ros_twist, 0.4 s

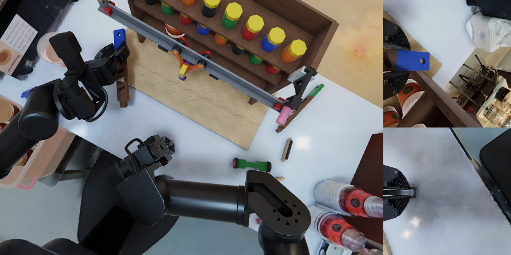R 311 -40 40, 26 -17 -95, 52 85 -1, 8. L 495 227 113, 79 15 -60, 45 -80 40, 34. Camera 303 -47 840, 12 -4 -99, 47 -88 9

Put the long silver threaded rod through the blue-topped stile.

right_twist: {linear: {x: -0.002, y: 0.000, z: -0.004}, angular: {x: -0.02, y: 0.00, z: 0.00}}
right_gripper: {position: 0.025}
left_twist: {linear: {x: 0.000, y: 0.000, z: 0.000}, angular: {x: 0.00, y: 0.00, z: 0.00}}
left_gripper: {position: 0.000}
